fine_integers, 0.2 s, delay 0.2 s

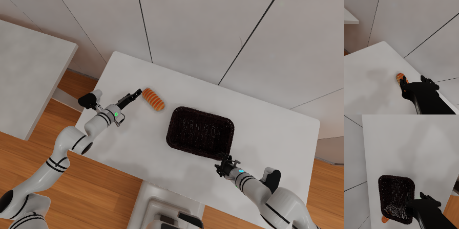R 336 -94 141, 25 26 -93, -96 -9 -28, 43. L 486 353 158, 78 -10 -62, 37 -73 58, 62. Camera 286 100 889, 22 8 -97, 34 -94 0
33643,-9438,14136,-20857,18292,-250,4312,48581,35251,15807,23574,8671,10887,6200

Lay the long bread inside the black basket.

33825,-12588,15013,-20678,18452,-142,4429,49641,31314,12539,25579,12735,7859,6200
